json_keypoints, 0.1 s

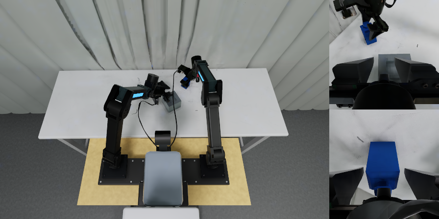R 560 -150 52, 24 32 -92, -79 61 1, 71. L 436 -43 122, 35 -70 -62, -89 -45 0, 46. Camera -186 -13 1081, 46 1 -89, 0 -100 -1
{"right": {"points": [531.4, -188.6, 162.3, 595.9, -177.8, 51.9, 523.7, -122.0, 52.8]}, "left": {"points": [393.7, 40.6, 196.5, 406.5, -58.2, 122.0, 465.6, -28.4, 121.9]}}

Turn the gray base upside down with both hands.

{"right": {"points": [530.7, -191.6, 171.6, 595.8, -180.1, 61.5, 523.5, -124.1, 62.7]}, "left": {"points": [393.3, 40.5, 194.8, 405.6, -58.2, 120.0, 464.4, -28.6, 119.6]}}
